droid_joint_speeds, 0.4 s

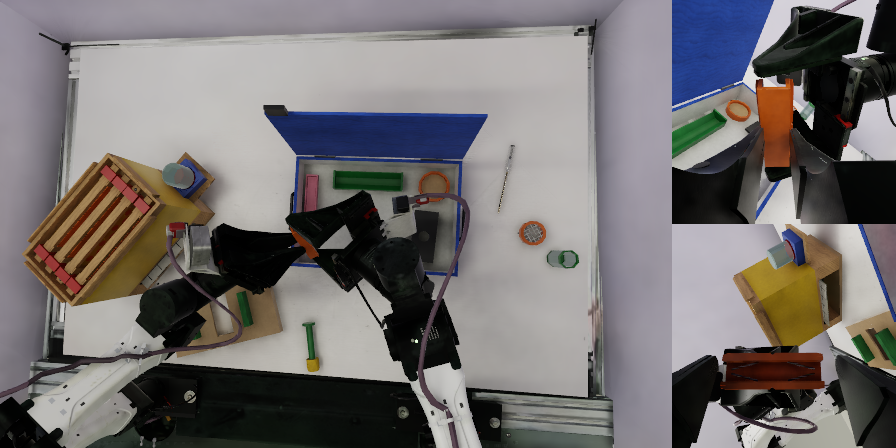R joints 20 80 59 -9 -31 90, 338 -65 235, 53 73 -43, -47 -17 -86, 101. L joints -38 94 43 63 19 -35, 328 -38 243, 54 -82 18, -77 -40 50, 21. Camera 327 -194 896, 5 13 -99, 4 -99 -13

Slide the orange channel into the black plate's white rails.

[-0.12, -0.08, -0.02, -0.11, -0.10, -0.07, 0.01, 0.00, 0.01, 0.00, 0.00, 0.00, 0.00, 1.00]
